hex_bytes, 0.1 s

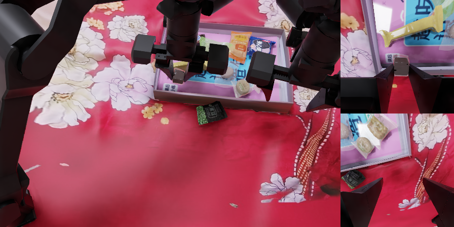R 230 467 286, 2 100 -3, 94 -3 -33, 72. L 17 500 371, -3 100 -3, 99 3 -15, 22. Camera 549, 0 87 49, 100 0 0

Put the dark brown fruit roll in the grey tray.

7A47C97F18067FA7082808128078718007FB7C0C46
